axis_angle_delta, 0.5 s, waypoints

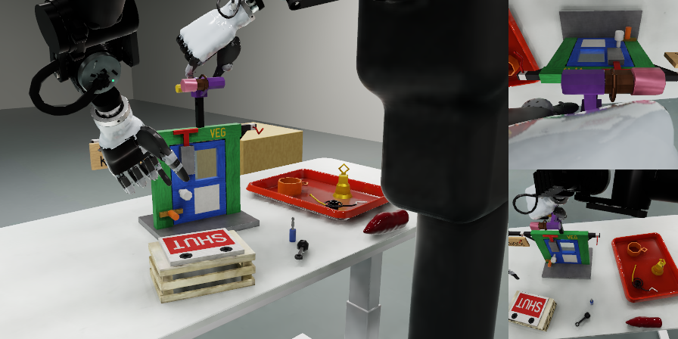R 485 112 322, 31 -8 -95, 15 99 -4, 31, tips -29 103 192, -37 164 215, -42 112 160, -63 117 152, -84 123 145. L 320 281 178, -44 -65 -62, 89 -24 -39, 91, tips 20 94 186, 17 215 187, 32 129 148, 54 134 141, 75 138 136. Camera -334 658 391, 74 -62 -25, -64 -77 0

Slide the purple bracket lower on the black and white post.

right position: -0.1 0.0 -0.4; rotation: 0.93 -0.31 0.18 2.7; gripper: 2.9; thumb: 0.0 -0.1 0.0; index: 0.0 0.1 0.0
